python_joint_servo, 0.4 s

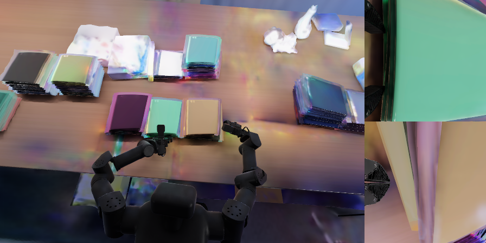R joints -50 -30 37 -34 19 -16 34, 686 -327 31, 67 32 -67, 74 -28 61, 0. L joints -51 38 -75 -94 103 18 64, 534 132 24, 57 5 -82, 8 -100 0, 84. Camera 17 -22 1331, 45 2 -89, 7 -100 1
right.servo_j([-0.865, -0.527, 0.648, -0.588, 0.333, -0.272, 0.593])
right.gripper.move(0.000)
left.servo_j([-0.898, 0.658, -1.300, -1.647, 1.801, 0.320, 1.116])
left.gripper.move(0.084)

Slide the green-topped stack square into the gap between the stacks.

right.servo_j([-0.836, -0.493, 0.649, -0.676, 0.349, -0.176, 0.581])
left.servo_j([-0.852, 0.803, -1.285, -1.882, 1.830, 0.282, 1.201])
left.gripper.move(0.090)
